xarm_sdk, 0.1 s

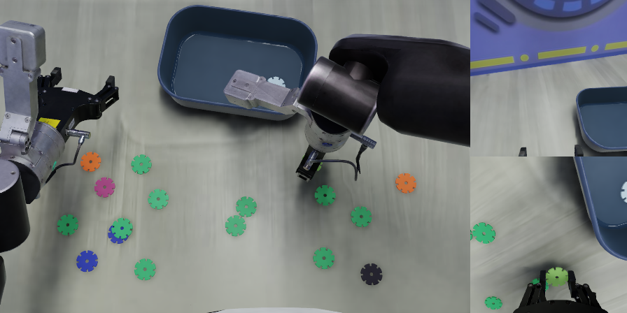R 379 -114 40, 0 0 -100, 86 -51 0, 32. L 462 216 156, 81 -14 -57, -17 -98 -1, 69. Camera 149 2 858, 28 0 -96, -1 -100 -1
right.set_servo_cartesian([379.1, -114.4, 40.0, 180.0, 0.0, 59.5])
right.set_gripper_position(388)
left.set_servo_cartesian([462.3, 215.9, 156.5, -179.2, -55.0, -10.6])
left.set_gripper_position(850)

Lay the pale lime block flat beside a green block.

right.set_servo_cartesian([380.1, -78.0, 39.3, 179.8, 0.0, 59.9])
right.set_gripper_position(295)
